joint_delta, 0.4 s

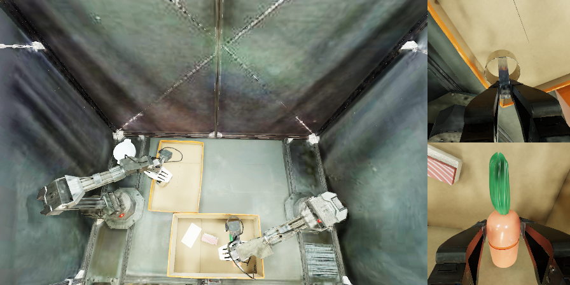R joints 26 14 7 0 67 107, -189 -94 95, -1 2 -100, 17 -98 -3, 39. L joints 33 -20 40 -1 70 -32, 123 274 129, -1 1 -100, -42 -91 0, 7. Camera -167 4 1136, 45 1 -90, 2 -100 1

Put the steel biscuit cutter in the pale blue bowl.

R499510506503503503489 L500494493500500498493
